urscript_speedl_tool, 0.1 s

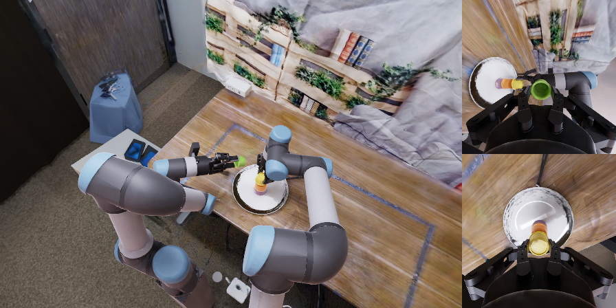R 138 1131 635, -15 99 -5, 40 1 -92, 41. L 5 994 624, 92 26 28, 28 -96 -3, 46. Camera 1262, 0 83 55, 100 0 0

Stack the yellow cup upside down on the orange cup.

speedl(in_tool([0.001, 0.001, 0.010, -0.02, 0.14, 0.00]), a=5) # right
rq_move(250) # right
speedl(in_tool([0.000, 0.000, 0.000, 0.00, 0.00, 0.00]), a=5) # left
rq_move(143) # left
